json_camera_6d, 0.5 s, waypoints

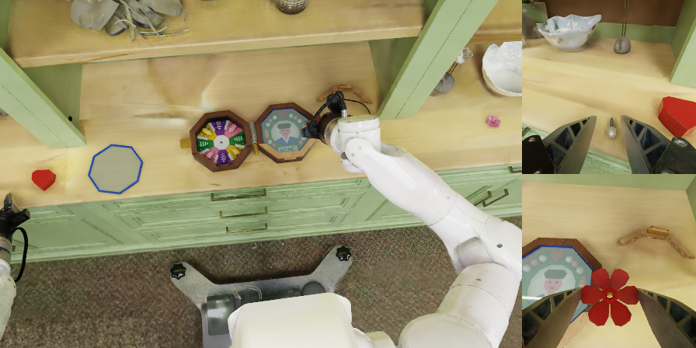R 163 -123 1063, -8 -25 97, 99 -14 4, 61. L -649 68 1037, -33 -60 72, 92 -36 13, 26. Camera 1233, 0 -34 -94
{"right": {"position": [0.163, -0.123, 1.063], "rotation": [-0.121, -0.959, -0.255, 0.990, -0.136, 0.043], "gripper": 0.061}, "left": {"position": [-0.649, 0.068, 1.037], "rotation": [-0.181, -0.712, -0.679, 0.925, -0.358, 0.129], "gripper": 0.026}}

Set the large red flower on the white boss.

{"right": {"position": [-0.041, -0.111, 1.063], "rotation": [-0.363, -0.888, -0.281, 0.900, -0.413, 0.142], "gripper": 0.054}, "left": {"position": [-0.649, 0.068, 1.037], "rotation": [-0.180, -0.711, -0.680, 0.925, -0.357, 0.128], "gripper": 0.027}}
